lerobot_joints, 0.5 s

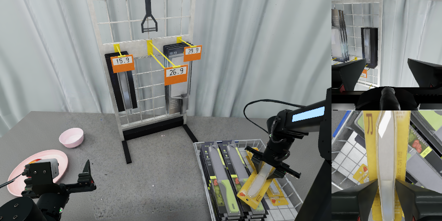R joints -22 107 61 -46 1 28, 282 -366 137, -3 1 -100, 76 66 -2, 30. L joints 1 5 0 0 1 -3, 248 254 299, 99 -1 -10, 0 100 -6, 86. Camera -57 3 709, 80 -4 -60, -6 -100 -1
{"right_j1.pos": -21.7, "right_j2.pos": 107.0, "right_j3.pos": 61.5, "right_j4.pos": -46.1, "right_j5.pos": 0.6, "right_j6.pos": 27.5, "right_grip.pos": 35, "left_j1.pos": 0.5, "left_j2.pos": 5.4, "left_j3.pos": 0.2, "left_j4.pos": -0.5, "left_j5.pos": 1.0, "left_j6.pos": -2.6, "left_grip.pos": 100}

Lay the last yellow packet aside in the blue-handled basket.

{"right_j1.pos": -27.3, "right_j2.pos": 124.1, "right_j3.pos": 85.3, "right_j4.pos": -52.2, "right_j5.pos": 0.7, "right_j6.pos": -18.4, "right_grip.pos": 0, "left_j1.pos": 0.5, "left_j2.pos": 5.4, "left_j3.pos": 0.2, "left_j4.pos": -0.5, "left_j5.pos": 1.0, "left_j6.pos": -2.6, "left_grip.pos": 100}
